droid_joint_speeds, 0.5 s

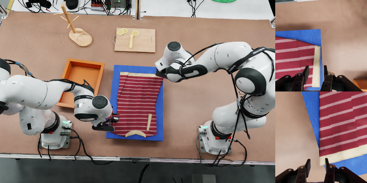R joints -1 6 43 -141 -11 146 -113, 359 -196 115, 3 -2 -100, 27 96 -1, 38. L joints -72 -12 -17 -163 -9 152 103, 17 165 107, -2 0 -100, 7 100 0, 38. Camera -276 0 1282, 40 -1 -92, 3 -100 2

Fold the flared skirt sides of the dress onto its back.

[0.04, 0.07, -0.06, 0.00, -0.08, 0.05, 0.05, 0.58, 0.01, 0.08, 0.00, 0.00, 0.01, 0.08, 0.01, 0.58]
